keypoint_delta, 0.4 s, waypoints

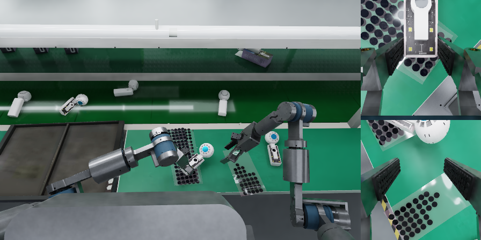R 206 823 532, -34 93 16, 36 -3 93, 65. L 44 883 497, 28 94 21, 68 -4 -73, 45. Camera 940, 1 75 66, 100 -2 0

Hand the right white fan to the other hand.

R576511477486496561558495521 L394474506493501508509501491
